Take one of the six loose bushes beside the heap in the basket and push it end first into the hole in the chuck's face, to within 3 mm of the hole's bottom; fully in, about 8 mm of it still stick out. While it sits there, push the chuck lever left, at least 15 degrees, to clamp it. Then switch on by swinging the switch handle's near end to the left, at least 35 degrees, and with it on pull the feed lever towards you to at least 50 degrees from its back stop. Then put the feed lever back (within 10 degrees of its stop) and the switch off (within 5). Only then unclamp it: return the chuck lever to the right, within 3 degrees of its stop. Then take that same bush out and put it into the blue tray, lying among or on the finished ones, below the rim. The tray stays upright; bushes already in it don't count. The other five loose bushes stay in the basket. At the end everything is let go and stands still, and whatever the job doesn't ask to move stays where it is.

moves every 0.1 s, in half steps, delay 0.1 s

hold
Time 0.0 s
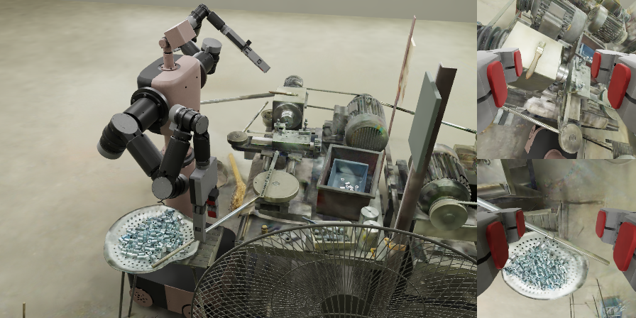C534 R474773540500600500466500406105e444720528 L535718763573562473498463407105e435699823

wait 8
R502498499500502500500e500500500
R511496500502506495500e500500500
R522490501505514490500e498502501
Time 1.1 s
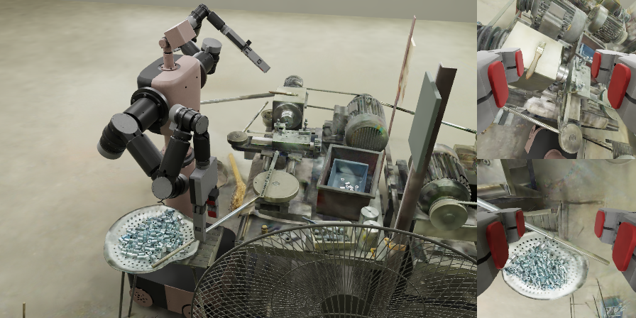C534 R474773540501600500465500406105e444720528 L535718763573563473498463407105e435699823

R530484500509520488500e501500502
R537478497512526485500e499500503
R545472494514534480500e499502503
R550466492517538477500e499504503
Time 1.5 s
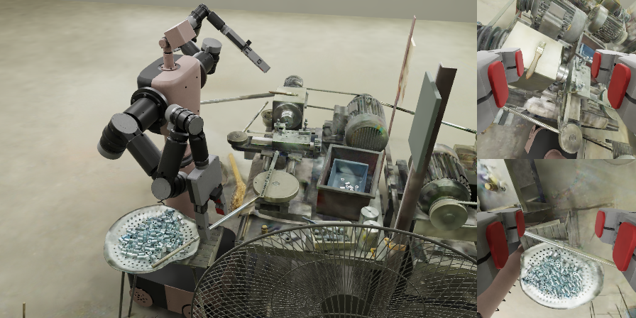C534 R481769539512599506450511414106e443720528 L535718763573563473498463407105e435699823

R553460489521544475500e499502504
R553456483523548475500e499502504
R554450478529552475500e500504506
R551446471533556473500e501504508
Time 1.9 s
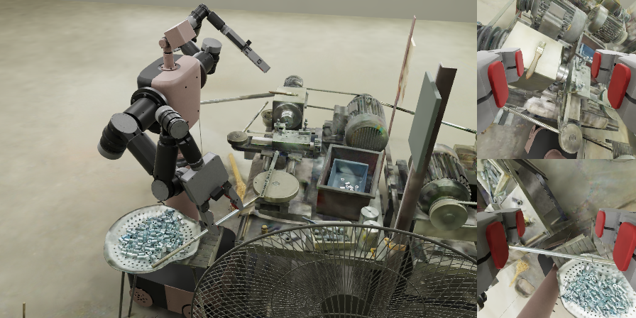C534 R493760536534593513428535439106e443721529 L535718763573563473498463407105e435699823

R547446466537558474500e502506510
R543448459542560474500e502506510
R534450454546560475500e504506511
R526454448551562475500e505506515
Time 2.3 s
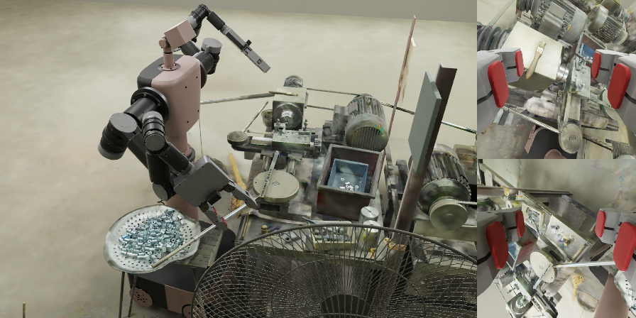C534 R503749527559579517421561490106e444723531 L535718763573563473498463407105e435699823

R519460446555562476500e506506517
R510470445560560478500e508506516
R502480448565558479500e509504518
R497490452567556480500e511504519
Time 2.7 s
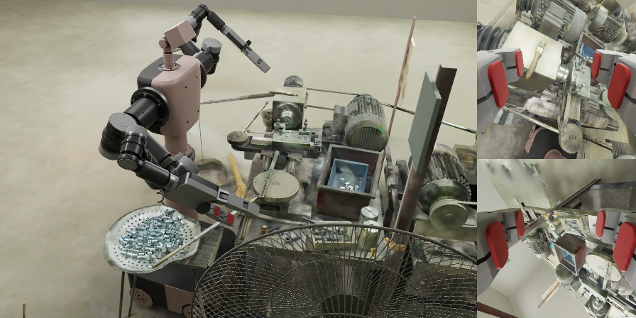C534 R506741515579559514443564552106e445724535 L535718763573563473498463407105e435699823

R492502456570554483500e512502521
R491512463572550482500e513500523
R488524472575548483500e513500523
R488532485574544486500e515500524
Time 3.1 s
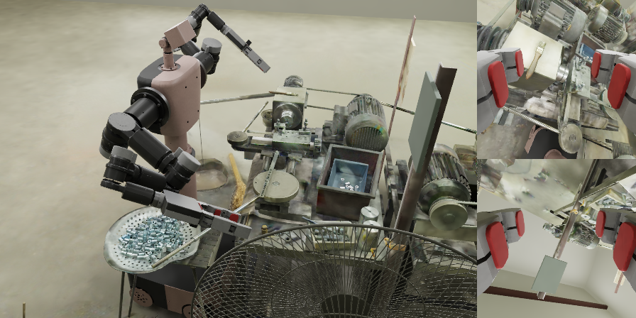C534 R504742506591541506481528594106e448724539 L535718763573563473498463407105e435699823

R492536496574540486500e515498524
R495540508574536486500e515494522
R498542518574532488500e514494520
R501542527572528489500e513494519
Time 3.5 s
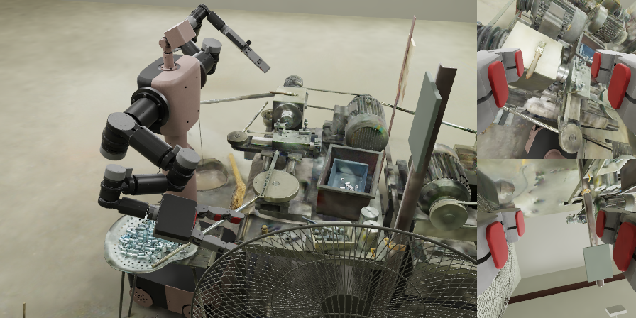C534 R502751506595531498511472595106e451724544 L535718763573563473498463407105e435699823

R504542535566524489500e513492519
R507536542562520490500e512490517
R508532546560516491500e512490515
R513526546556514490500e510492516
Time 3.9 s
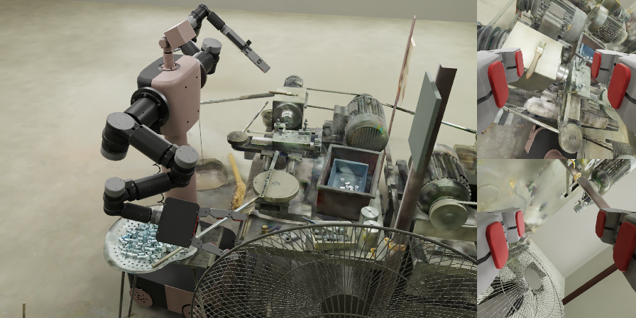C534 R503759513597525495522429567106e454722549 L535718763573563473498463407105e435699823

R513522546549512493500e510492516
R511516543542510493500e509490512
R512510538536508493500e507492508
R511508530528504496500e505494509
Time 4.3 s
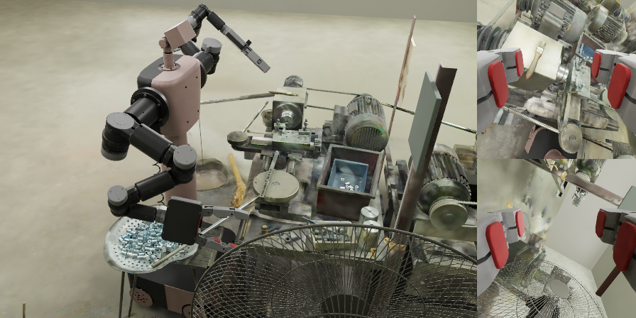C534 R505764522598521494522409535106e456720551 L535718763573563473498463407105e435699823

R508506523520502497500e504496505
R505502513510502498500e503496503
R502500506e501498502
hold
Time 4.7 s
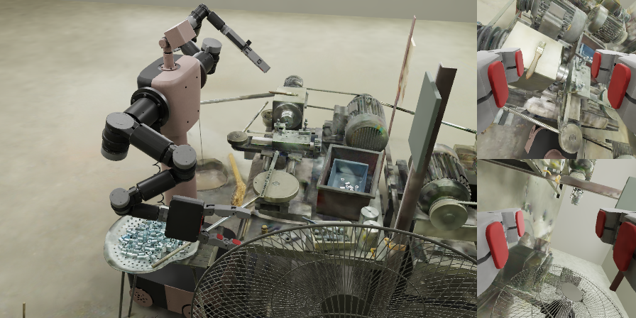C534 R507765526598520495521405523106e456719552 L535718763573563473498463407105e435699823

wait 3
R501498497e500498500
R505496490502504499500e502494499
R509494478504508499500e504486501
R512492468504512499500e506480500
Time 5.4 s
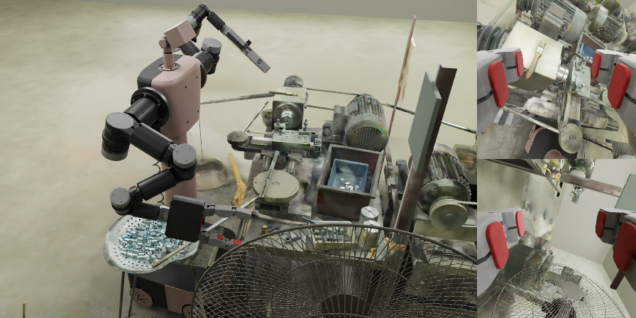C534 R507765525598520493521405522106e457718552 L535718763573563473498463407105e435699823

R513490461506516498500e507472502
R517488453508518497500e507468502
R517488447509520497500e507462502
R516486445511522496500e507454502
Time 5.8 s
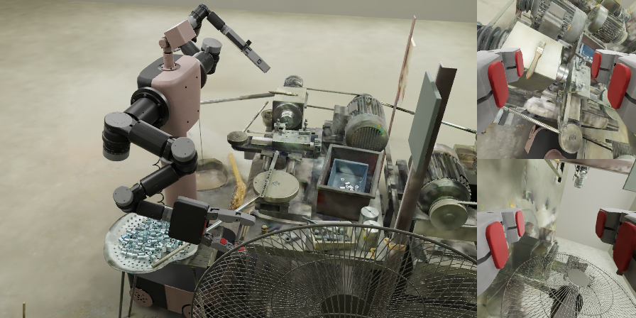C534 R510763515596519481522403514106e459711553 L535718763573563473498463407105e435699823

R516488443514524497500e506448504
R514490446518524496500e505444507
R513490448518524496500e503438508
R512494457520524497500e500432513
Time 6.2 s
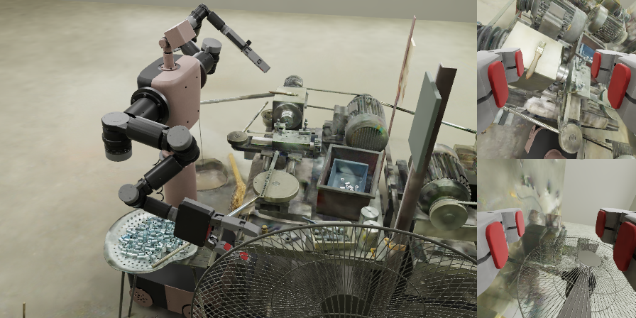C534 R513761503592520466521402499106e460700554 L535718763573563473498463407105e435699823

R511498466523524498500e497426516
R508504476523522500500e492424518
R510506488526520501500e485422518
R511506500528518500500e480420522
